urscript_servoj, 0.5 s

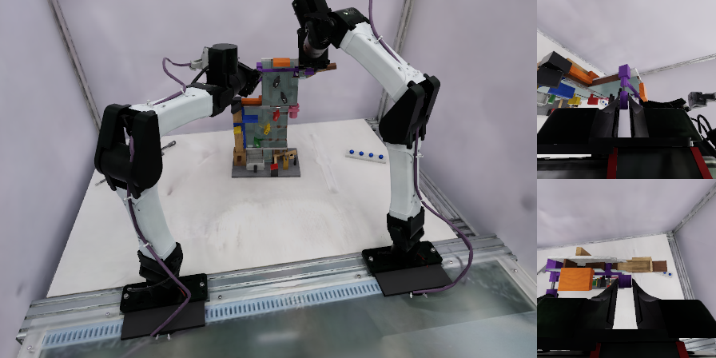R joints 32 107 132 -62 35 22, 429 -142 381, 86 -15 -49, -16 -99 2, 26. L joints -35 89 79 4 -12 -69, 424 14 367, 92 -38 -10, -6 -39 92, 15. Camera -472 137 727, 76 -14 -63, -17 -98 0
servoj([0.5613, 1.8649, 2.3102, -1.0806, 0.6185, 0.3840]) # right
rq_move(182) # right
servoj([-0.6120, 1.5576, 1.3823, 0.0735, -0.2158, -1.1982]) # left
rq_move(214) # left

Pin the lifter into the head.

rq_move(130) # right
servoj([-0.6117, 1.5579, 1.3864, 0.0677, -0.2142, -1.1998]) # left
rq_move(255) # left
